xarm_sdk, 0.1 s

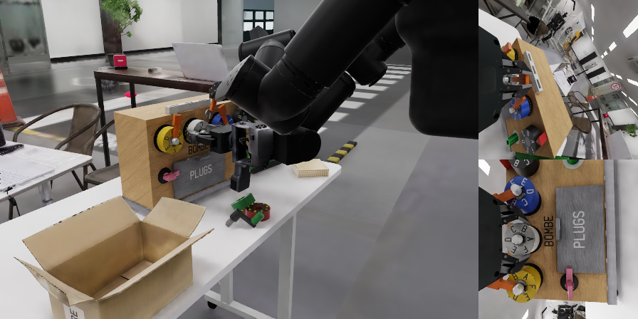R 557 14 216, 100 -9 0, 9 100 0, 66. L 525 -29 315, 91 10 -40, -9 -90 -43, 22. Camera -128 780 500, 55 -76 -33, -81 -58 0
right.set_servo_cartesian([557.4, 14.2, 216.3, -45.7, 89.7, -50.7])
right.set_gripper_position(528)
left.set_servo_cartesian([525.0, -29.3, 315.0, -132.6, -54.2, -47.1])
left.set_gripper_position(173)

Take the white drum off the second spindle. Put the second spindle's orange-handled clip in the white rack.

right.set_servo_cartesian([540.8, 15.5, 215.5, -61.8, 89.4, -66.7])
right.set_gripper_position(200)
left.set_servo_cartesian([514.1, -37.0, 332.6, -132.8, -54.5, -47.2])
left.set_gripper_position(0)
